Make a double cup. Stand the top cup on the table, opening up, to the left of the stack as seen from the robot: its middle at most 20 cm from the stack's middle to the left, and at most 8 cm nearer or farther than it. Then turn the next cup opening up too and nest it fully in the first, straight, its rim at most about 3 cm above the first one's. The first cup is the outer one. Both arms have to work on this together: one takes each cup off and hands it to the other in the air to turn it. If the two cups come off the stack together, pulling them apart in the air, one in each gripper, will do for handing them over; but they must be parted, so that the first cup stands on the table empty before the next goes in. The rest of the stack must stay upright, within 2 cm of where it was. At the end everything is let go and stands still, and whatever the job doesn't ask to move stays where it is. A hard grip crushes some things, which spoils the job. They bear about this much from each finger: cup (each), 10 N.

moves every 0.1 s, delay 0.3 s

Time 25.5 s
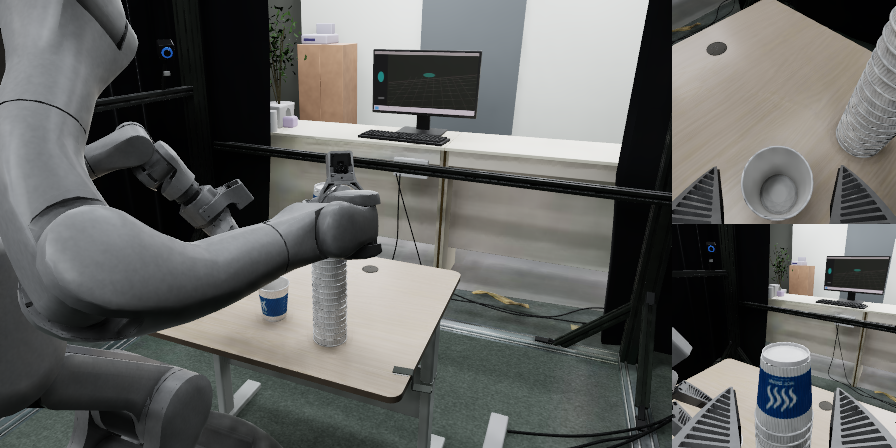C521 R499586492490527596599500511082e443557353 L461639530557579522535501406097e337568483

R498506527500500500491
R500504523
R501503520
R501505519
R501504518
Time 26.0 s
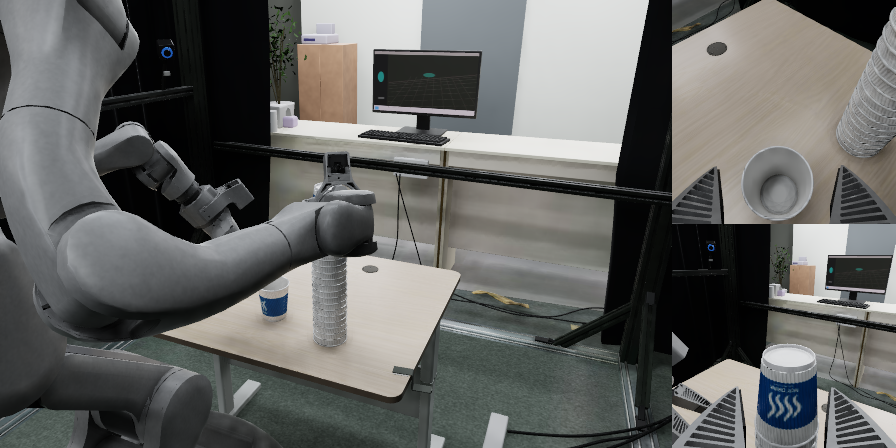C521 R498587498489527596599500511073e445559355 L461639530557579522535501406097e337568483

R501503515
R501502512
R501502510
R501502508
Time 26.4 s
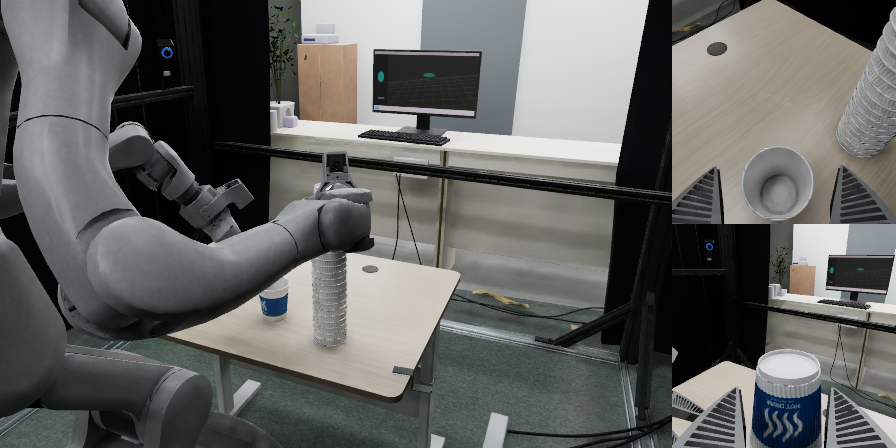C521 R497589505489527596599499511073e447562360 L461639530557579523535501406097e337568483

R502502506
R502503506
R501503506
R501502506
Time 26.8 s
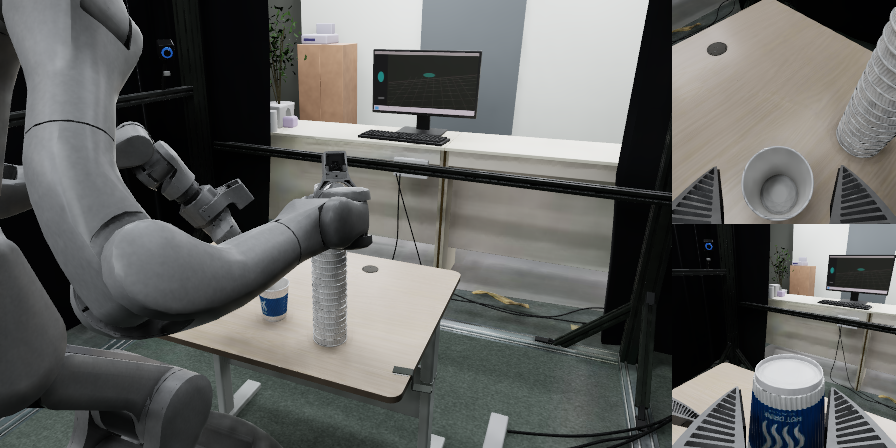C521 R497590509489527596599499511073e448563362 L461639530557579523535501406097e337568483

R501502504
R502501502
R502501501
R502501501
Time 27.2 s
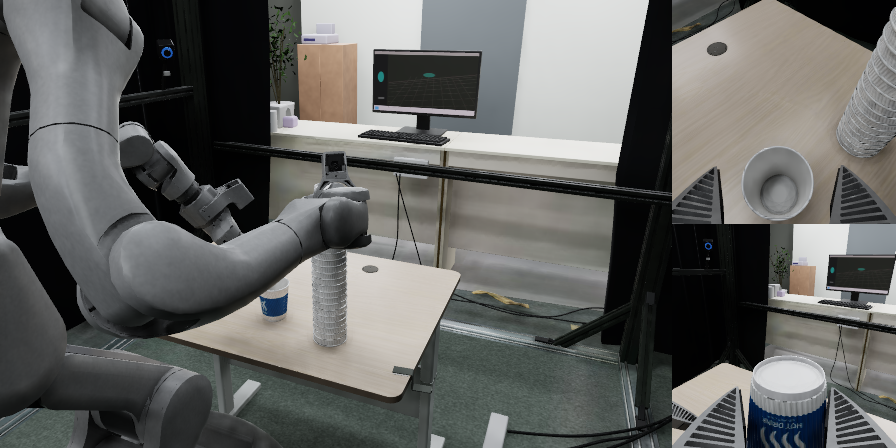C521 R497590511489527596599499511073e449564363 L461639530557579523535501406097e337568483

hold
hold
hold
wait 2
R500500500500500500492
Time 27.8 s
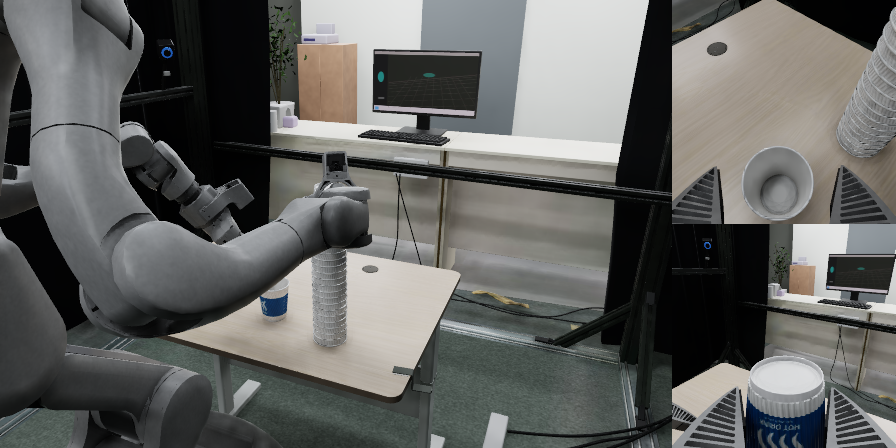C521 R497590511489527596599499511073e449564364 L461639530557579523535501406097e337568483

R500500500500500500492
hold
hold
hold
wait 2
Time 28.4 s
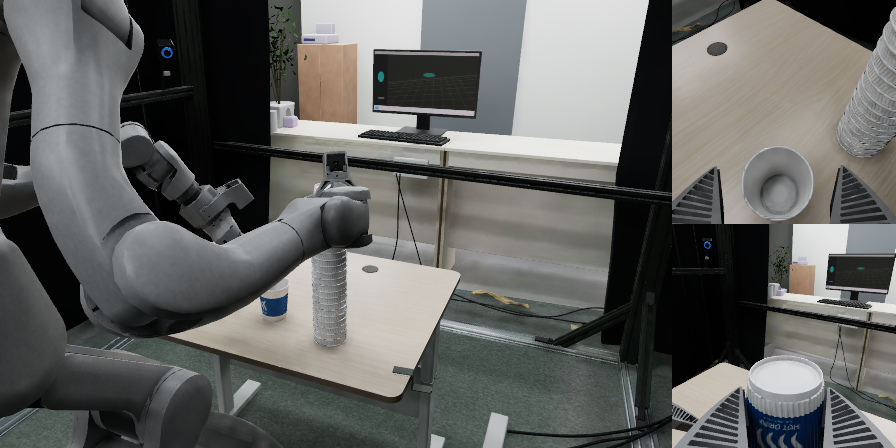C521 R497591511489527596599499511066e449564364 L461639530557579523535501406097e336568483

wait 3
R500482500 L499487499499501495500
R500464500 L498474497499502489500
R499449499501500502500 L495467495500503484500
R498444499501499504500 L494465492499504482500
R485456504501498510500 L493464491499504482500
R474468511502497516500 L493464491499503483500
R470481514503498517500 L494466490499503483500
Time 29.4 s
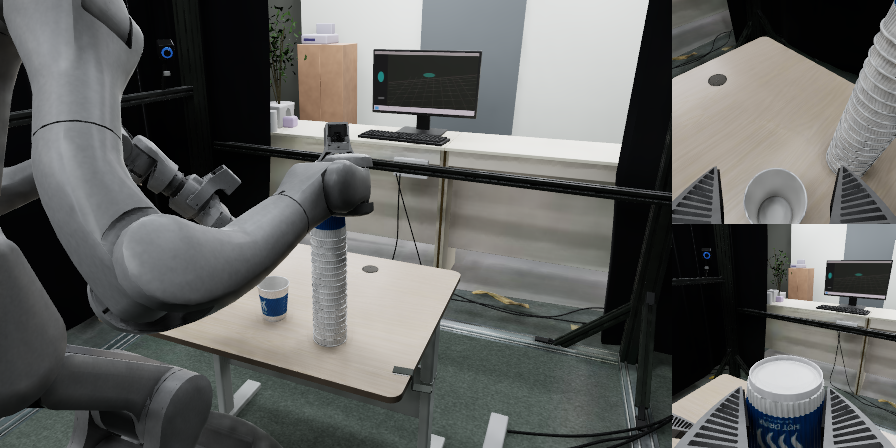C521 R498575511489527596599502511066e452563363 L461626530570568521532495405097e326569480

R470489515503499516500 L495467491499503484500
R476494510502499511500 L496478492499502489500
R491495504500501511500 L497477493499502489500
R498497501498502516500 L497468492499503485500
